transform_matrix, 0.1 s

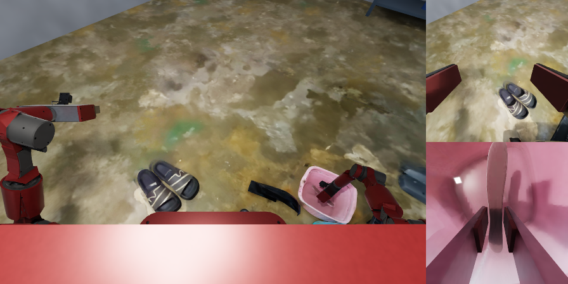R 451 -568 86, 0 0 -100, 59 -81 0, 20. L 563 438 608, 74 4 -68, 3 -100 -2, 92. Base. Camera 95 1 1109, 56 0 -83, 0 -100 0
right matrix: 0.807 0.590 0.001 0.451 0.590 -0.807 0.002 -0.568 0.002 -0.001 -1.000 0.086; gripper: 0.020
left matrix: 0.676 0.026 0.737 0.563 0.000 -0.999 0.036 0.438 0.737 -0.024 -0.675 0.608; gripper: 0.092
base: 0.000 0.000 0.000

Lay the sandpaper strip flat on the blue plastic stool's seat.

right matrix: 0.807 0.590 0.001 0.451 0.590 -0.807 0.002 -0.568 0.002 -0.001 -1.000 0.087; gripper: 0.000
base: 0.000 0.000 -0.001
